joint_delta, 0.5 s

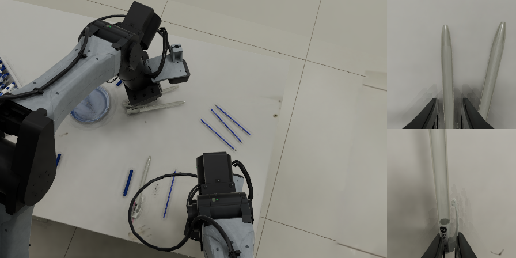R joints 17 82 43 -51 0 18, 200 -129 34, 0 0 -100, -2 -100 0, 12. L joints -12 131 103 -54 8 45, 456 67 20, 10 -17 -98, -85 -53 0, 22. Camera 134 -104 812, 31 7 -95, 22 -97 0

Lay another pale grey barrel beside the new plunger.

R504512487516499507495 L498503495503499495501
